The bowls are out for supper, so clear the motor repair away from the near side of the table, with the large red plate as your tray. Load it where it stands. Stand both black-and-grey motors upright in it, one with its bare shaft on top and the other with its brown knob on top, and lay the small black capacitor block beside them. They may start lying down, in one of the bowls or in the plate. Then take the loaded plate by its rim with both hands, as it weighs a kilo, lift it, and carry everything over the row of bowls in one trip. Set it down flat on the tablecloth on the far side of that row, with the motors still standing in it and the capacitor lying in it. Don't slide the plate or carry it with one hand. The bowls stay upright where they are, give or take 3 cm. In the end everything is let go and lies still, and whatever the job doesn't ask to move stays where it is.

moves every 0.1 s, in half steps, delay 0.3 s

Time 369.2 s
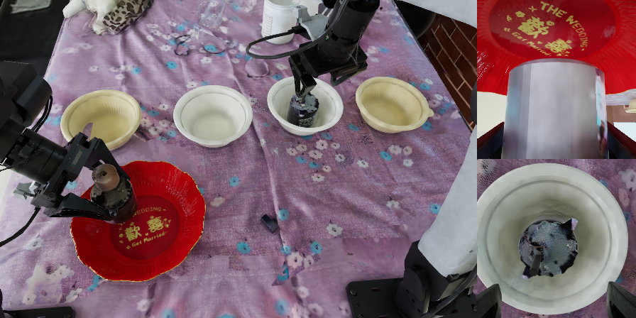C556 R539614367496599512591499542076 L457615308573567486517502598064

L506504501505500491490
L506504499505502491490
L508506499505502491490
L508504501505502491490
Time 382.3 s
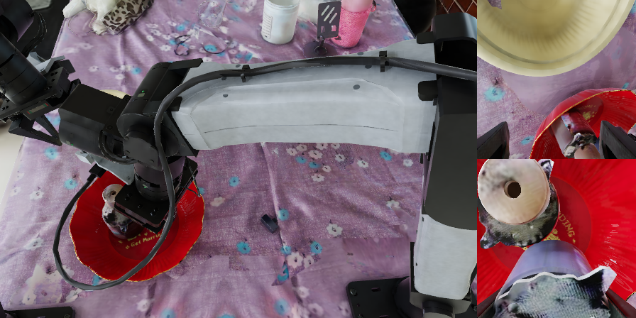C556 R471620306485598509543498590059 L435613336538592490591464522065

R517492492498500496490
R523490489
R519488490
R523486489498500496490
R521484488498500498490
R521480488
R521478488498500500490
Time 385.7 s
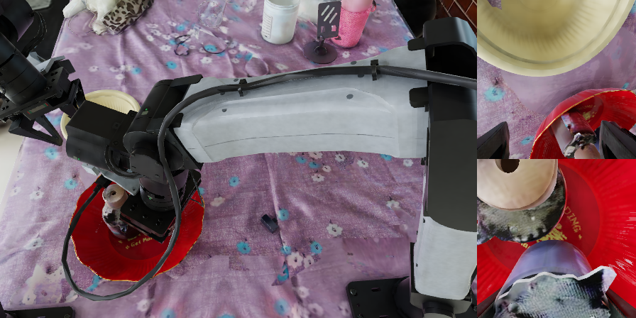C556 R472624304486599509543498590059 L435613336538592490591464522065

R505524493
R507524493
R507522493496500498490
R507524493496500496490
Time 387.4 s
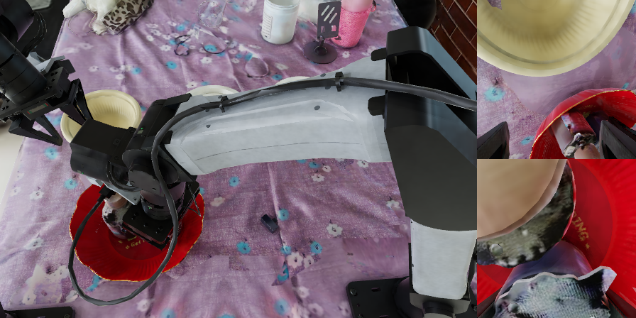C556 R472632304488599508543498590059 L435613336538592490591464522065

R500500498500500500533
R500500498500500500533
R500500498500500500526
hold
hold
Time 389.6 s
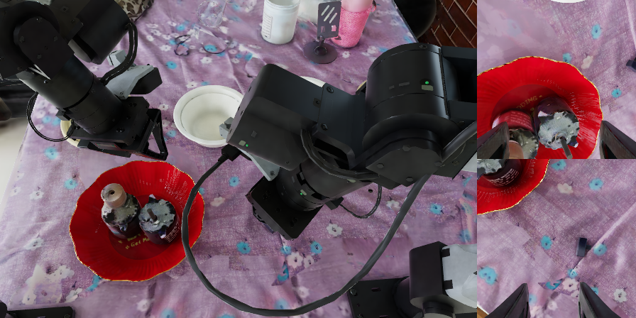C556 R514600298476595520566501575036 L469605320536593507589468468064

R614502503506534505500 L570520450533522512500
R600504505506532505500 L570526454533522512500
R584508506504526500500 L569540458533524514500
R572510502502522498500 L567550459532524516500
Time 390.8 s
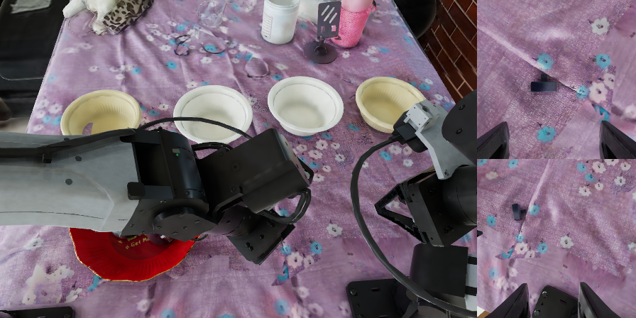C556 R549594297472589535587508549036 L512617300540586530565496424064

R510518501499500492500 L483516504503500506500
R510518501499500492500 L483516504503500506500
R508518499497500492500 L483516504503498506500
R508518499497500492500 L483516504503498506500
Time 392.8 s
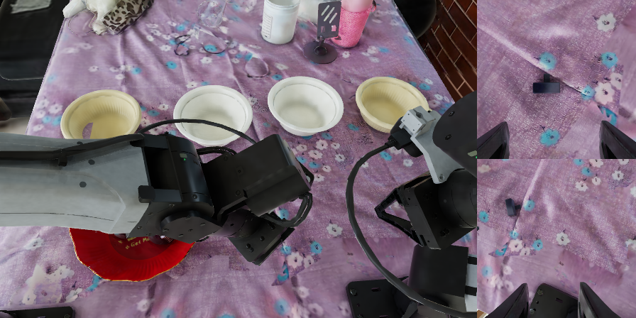C556 R550596297475591534587506549036 L512618301539587531565498424064

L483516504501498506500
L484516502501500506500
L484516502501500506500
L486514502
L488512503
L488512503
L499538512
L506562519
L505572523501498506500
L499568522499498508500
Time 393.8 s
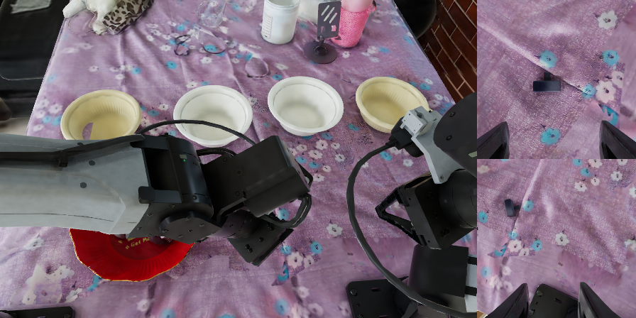C556 R551596297475590535587505549036 L512619301539587531565498424064

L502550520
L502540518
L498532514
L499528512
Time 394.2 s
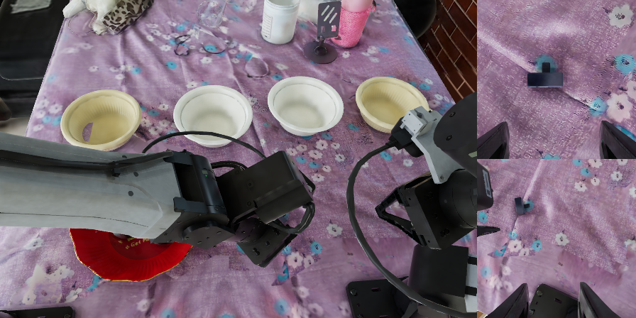C556 R551596297475590535587505549036 L515628303538587532565499424064

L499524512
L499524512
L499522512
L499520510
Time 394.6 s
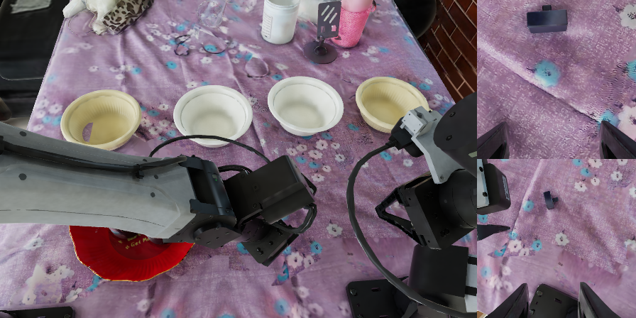C556 R551596297475590535587505549036 L516633305538587532565500424064

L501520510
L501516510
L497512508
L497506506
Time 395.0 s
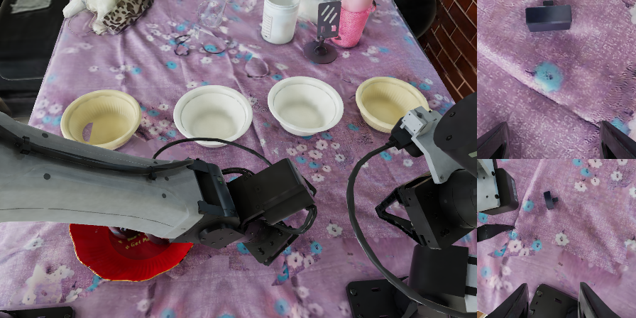C556 R551596297475590535587505549036 L517636306537587532565501424064

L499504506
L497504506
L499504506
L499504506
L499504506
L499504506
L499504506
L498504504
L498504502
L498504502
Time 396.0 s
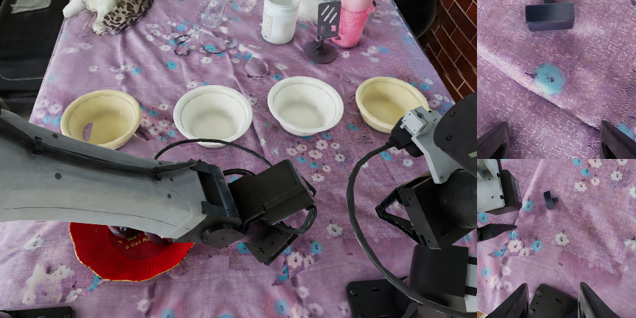C556 R551596297475590535587505549036 L517637306537587532565501424064

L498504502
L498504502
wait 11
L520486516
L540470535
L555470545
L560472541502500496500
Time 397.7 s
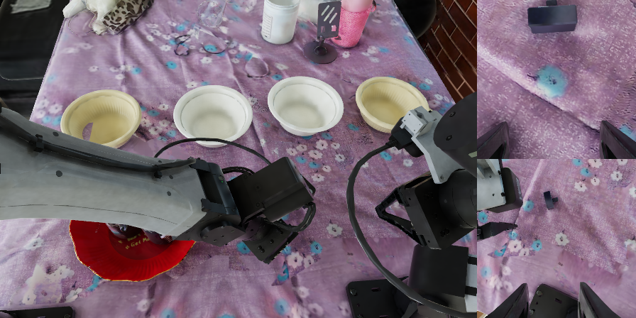C556 R551596297475590535587505549036 L517637307537587532565500424064

L555476532
L546476521503502494500
L538478518503502494500
L533482514
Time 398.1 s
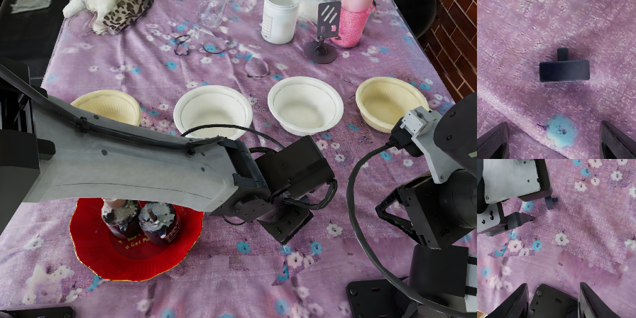C556 R551596297475590535587505549036 L524637315534589532566502425064

L529484511
L525486509
L520486504
L516492502
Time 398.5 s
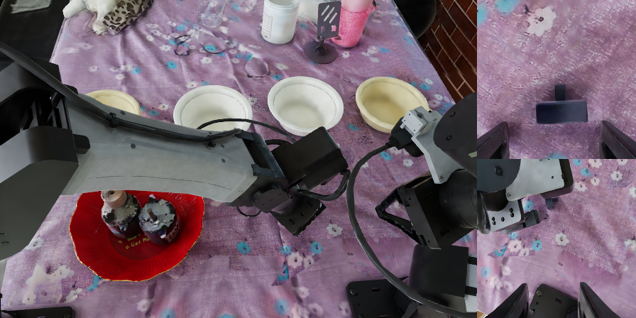C556 R551596297475590535587505549036 L529637318535588533566502425064

L512498499
L512504499
L510504499
L508504497
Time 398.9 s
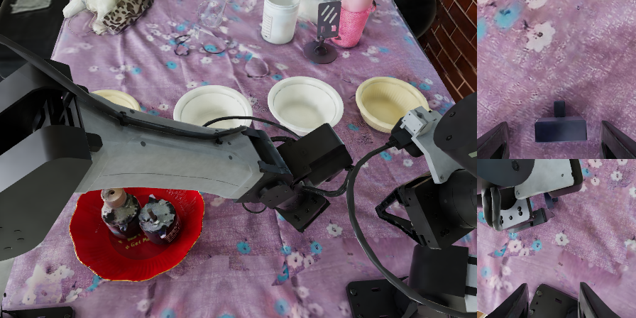C556 R551596297475590535587505549036 L531637320535588533566501425064

L504504496
L504504496
L505504494
L505504494
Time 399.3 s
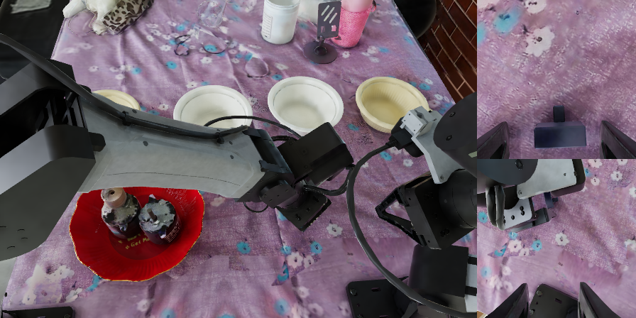C556 R551596297475590535587505549036 L531637320536587533566501425064

L505504494
L505504494
L505504494
L504504496498500500460
L505502494498500500460
L500502496500500502460
L498502496500500502470
L498502496500500502470
L500502496500500502470
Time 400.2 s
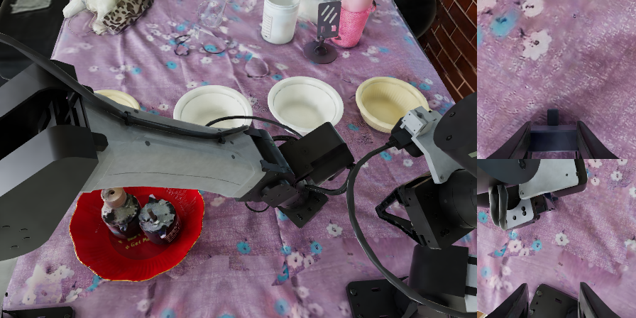C556 R551596297475590535587505549036 L532637320537587532566500425031

L498468496
L498434496
L471406491498494496490
L453380491500488486490
L424374481501482478490
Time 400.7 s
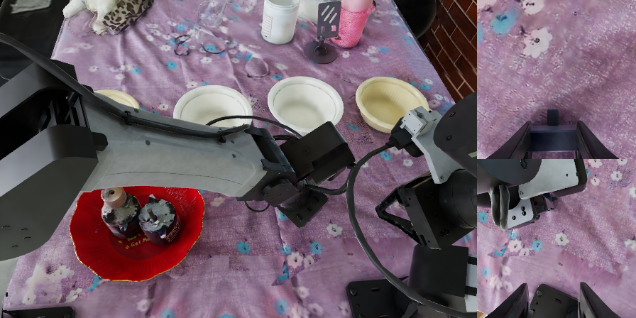C556 R551596297475590535587505549036 L531637320534589531566501425031

L404384475497474473490
L388408457493466473490
L382426444491460475490
L384432426491454475490
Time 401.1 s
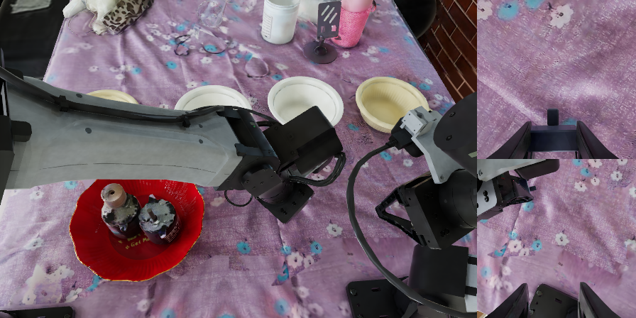C556 R551596297475590535587505549036 L521627317532590531569500428031

L389432415493448477490
L392446409496444485490
L395458411501440492490
L386476439508442499490
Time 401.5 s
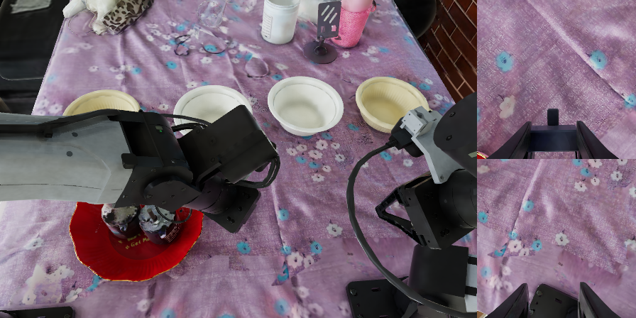C556 R551596297475590535587505549036 L500619308532589532581492442031

L377486464514444500490
L374494490518452500490
L377496504520460500490
L402512511520470500490
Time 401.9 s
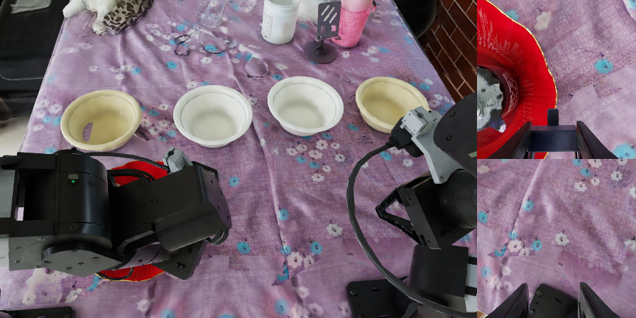C556 R551596297475590535587505549036 L482617292520591536592495462031

L424528513518480498490
L452538511514486498490
L477538509511492493490
L491518507509494493490
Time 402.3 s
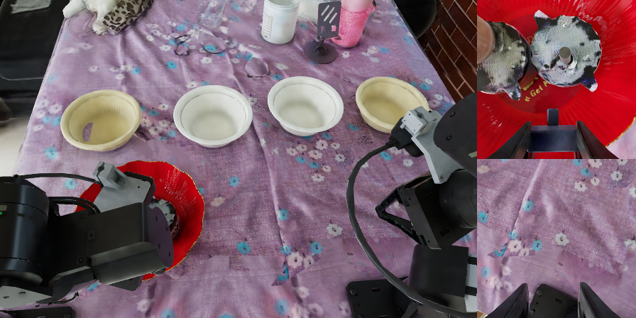C556 R551596297475590535587505549036 L463620291508590544598502479031

L491502505507496495490
L495492507507496495490
L497492508507496495490
L497492506507496495490
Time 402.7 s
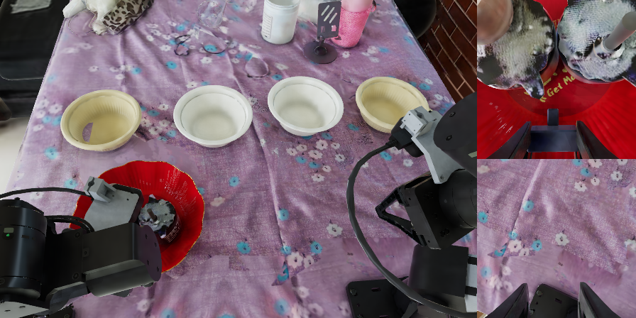C556 R551596297475590535587505549036 L460627291506589546598503481031

L497492506507496495490
L497492508509496493490
L497490508509496493490
L495490506507496495490
L495490506507496495490
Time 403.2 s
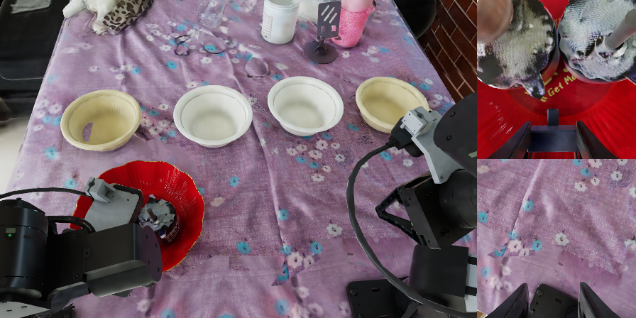C556 R551596297475590535587505549036 L459627291506589546598503481031

L495490506507496495490
L497490506507496495490
L497490506507496495490
L497490506507496493490
L497490506507496493490
L497490506507496493490
L495490506507496493490
L495490506507496493490
L497490506507496493490
L497490506507496493490
L497490506507496493490
L497490506507496493490
L497490506507496493490
L497490506507498495490
L498492504504498496490
hold
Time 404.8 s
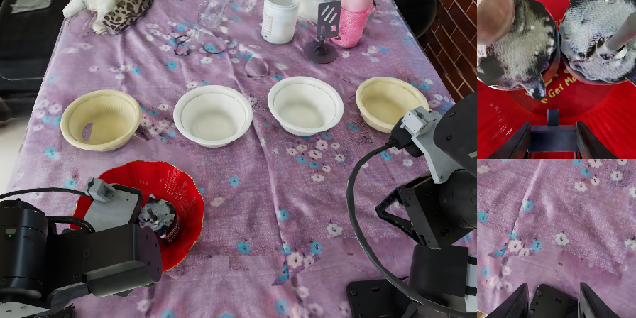C556 R551596297475590535587505549036 L459627291506588547598503482031

hold
hold
L502504500
L506510503500500498490
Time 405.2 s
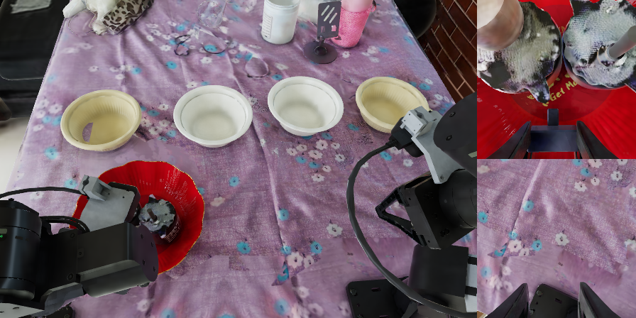C556 R551596297475590535587505549036 L459626292507587548599502483031

L506512503
L506516503500502498490
L506518503
L504516502
L502516504500502502490
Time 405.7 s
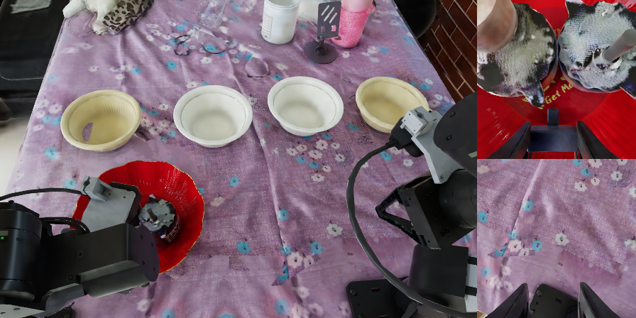C556 R551596297475590535587505549036 L460627292509587549599499483031

L504518504
L502518504
L502518504500502502490
L504518504
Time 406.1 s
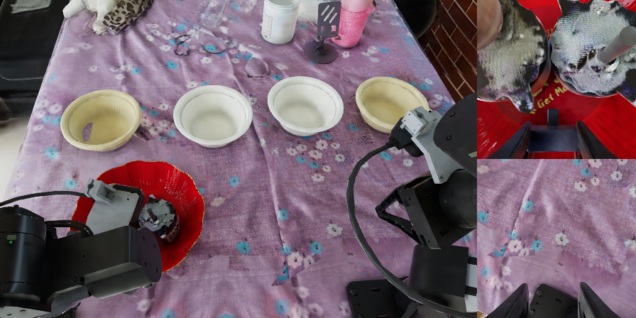C556 R551596297475590535587505549036 L462629293511586550599496484031

L502518504
L498520502497504506490
L496520502497504506490
L496518500497504506490
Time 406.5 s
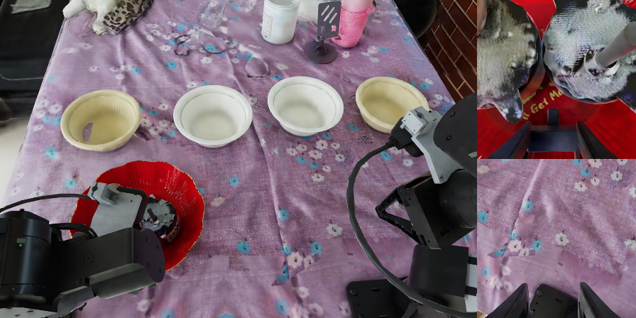C556 R551596297475590535587505549036 L463631293513586550599495484031

L494520499497504508490
L492520497497504512490
L488522497494502513490
L500500500500500500490
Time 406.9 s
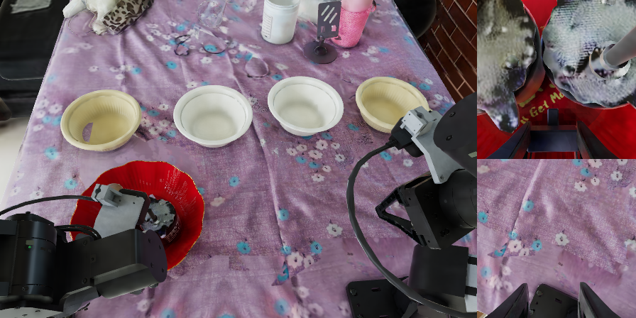C556 R551596297475590535587505549036 L463633294512586550599496484031

L500500500500500500490
hold
hold
hold
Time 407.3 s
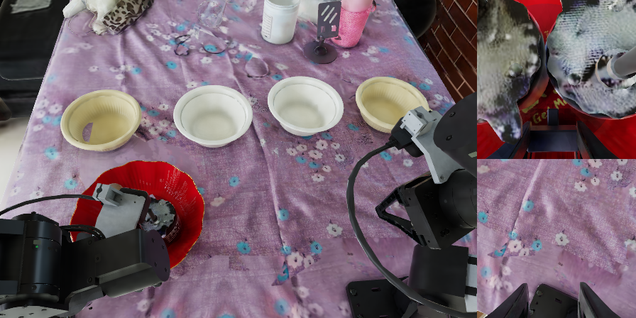C556 R551596297475590535587505549036 L463634295510585552599497485031

R467508508500508504500 L500502498498502502514
R436514517501518508500 L500502498500502502511
R399530523503530512500 L496478483500502500509
R384544527502544514500 L494456467
R380552525504552519500 L490432461492498501500
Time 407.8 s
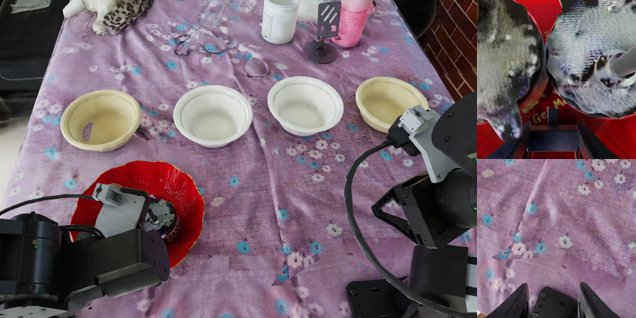C556 R547596298472589535587508549036 L462634295510585552599497485037

R385554521503554523500 L496420465488492497500
R392556514503552527500 L490434483476486495500
R396554508503550529500 L478458496464484496500
R405556501503546529500 L469482505454486495495
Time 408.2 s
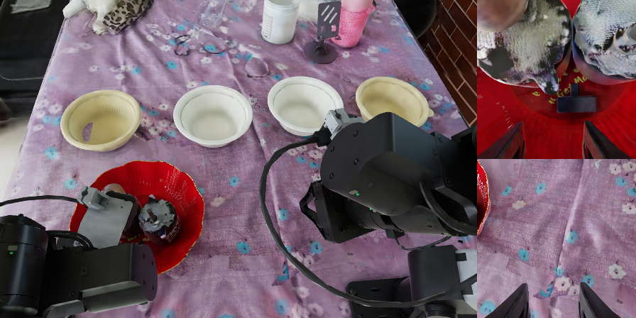C556 R525602301469586540592517536036 L457628291504586551599505484042

R410556498503542530500 L469494505451494492495
R426552496503538529500 L476496501453504485500
R440548495501534526500 L482494498458510479500
R457542503502526518500 L486490498465514470500
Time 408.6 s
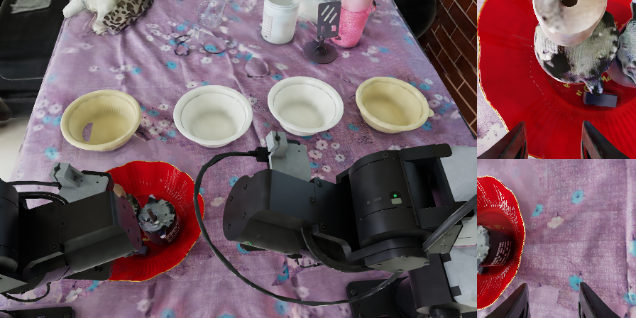C556 R504612301464581547593532516036 L450622292497593537600504498039

R469538510503520512500 L490488501470514466500
R487528511504512504500 L492488501478516461500
R499516508504508500500 L494488501487516458500
R505508507504506498500 L496486504497516455500
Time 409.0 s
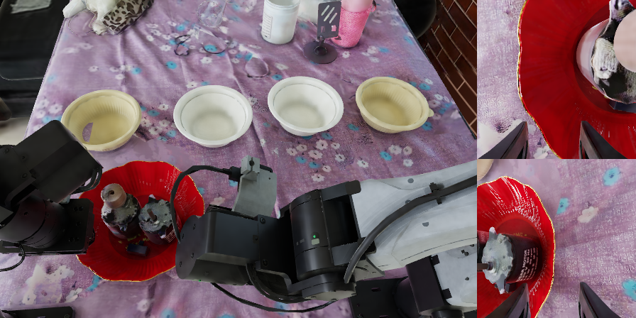C556 R492619300460575552589546502036 L442623295503598519600496506037

R504506504504504500500 L496488504501516454500
R504506504 L495486506509516455500
R504506504 L497482510519516456500
R504506504 L501480510527516459500
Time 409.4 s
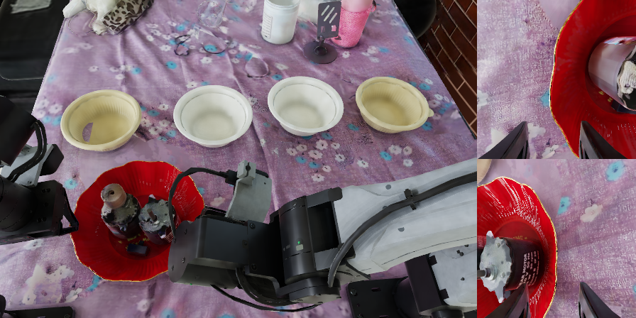C556 R491621301460575553588548499036 L436621298519597516597479511037

R504504504 L503478512530516463500
R504504504 L513486514527516471500
R504506504 L520494516525516477500
R504504504 L523496513518514482500
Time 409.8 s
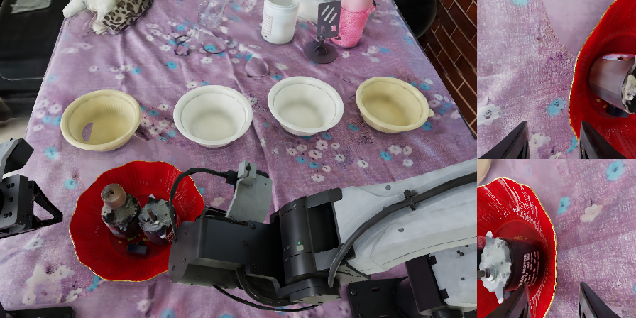C556 R491621301460575553588548499036 L431620300534591525592462512037

R504504504 L519492508512510485500
R504504504 L517490506509508489500
R504504504 L515490506509506491500
R504504504 L513490506507504491500
